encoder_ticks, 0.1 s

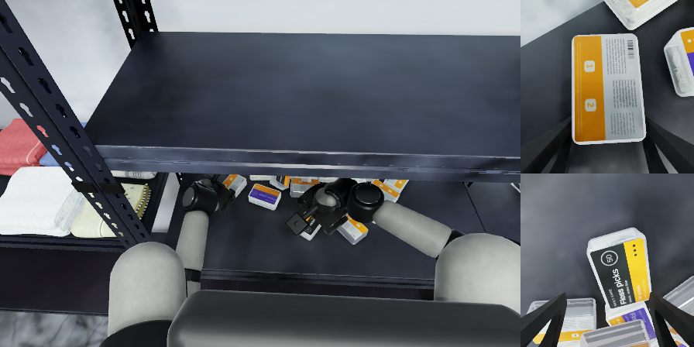R joints -24 48 -50 -125 -53 14 -82, 399 -84 64, 11 3 -99, 75 65 10, 74. L joints 11 11 -1 -120 -39 58 -59, 501 185 18, 50 -30 -81, -53 -85 -1, 58. Camera -33 41 783, 63 4 -78, 5 -100 -1
1779,2593,1482,629,1447,2208,1115,74,2170,2174,2033,682,1603,2706,1380,58

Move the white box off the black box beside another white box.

1712,2524,1402,692,1366,2142,1080,75,2169,2175,2032,684,1602,2710,1379,17
